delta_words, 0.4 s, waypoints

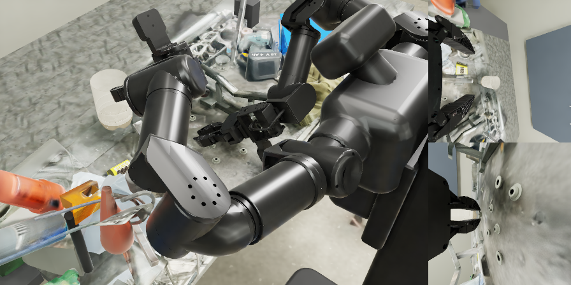R -38 962 1007, -77 57 31, -38 0 -93, 23. L -179 646 853, -54 59 60, 74 0 67, 105. Camera 1005, 0 70 72, 100 0 0

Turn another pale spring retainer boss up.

R right 43 up 3 near 20 ccw 10 close 12
